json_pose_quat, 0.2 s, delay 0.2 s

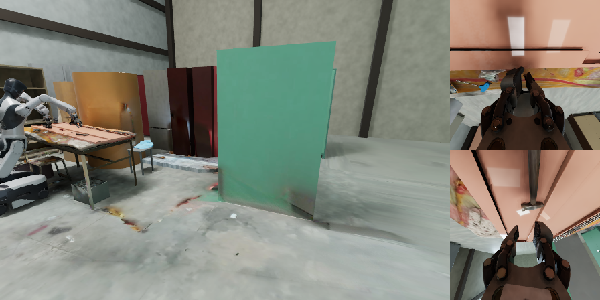R 446 -599 136, 10 -30 -95, 99 3 10, 31. L 384 4 94, 8 -6 -99, -7 -100 5, 4. Camera -1482 -3700 657, 88 39 -28, 40 -92 0
{"right": {"position": [0.446, -0.599, 0.136], "rotation": [0.144, 0.694, 0.701, -0.073], "gripper": 0.031}, "left": {"position": [0.384, 0.004, 0.094], "rotation": [0.028, 0.998, -0.033, 0.043], "gripper": 0.004}}

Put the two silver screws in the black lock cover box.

{"right": {"rotation": [0.144, 0.694, 0.701, -0.072], "gripper": 0.032}, "left": {"position": [0.408, 0.066, 0.105], "rotation": [0.007, 0.990, -0.134, 0.035], "gripper": 0.000}}
